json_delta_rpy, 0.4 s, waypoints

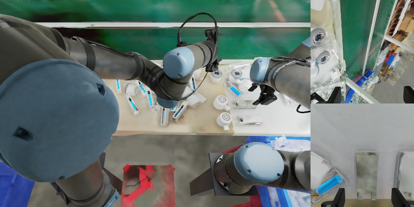R 310 -430 83, 0 17 -98, -100 0 0, 69. L 408 -236 280, 68 -60 -42, 60 13 79, 87. Camera -118 6 753, 51 0 -86, 0 -100 0

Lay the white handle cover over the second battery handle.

{"right": {"position": {"x": 0.4, "y": -7.2, "z": 41.5}, "rotation": {"roll": 0.3, "pitch": 0.0, "yaw": -0.6}, "grip": 1.00}, "left": {"position": {"x": -0.1, "y": 0.1, "z": 0.0}, "grip": 0.99}}
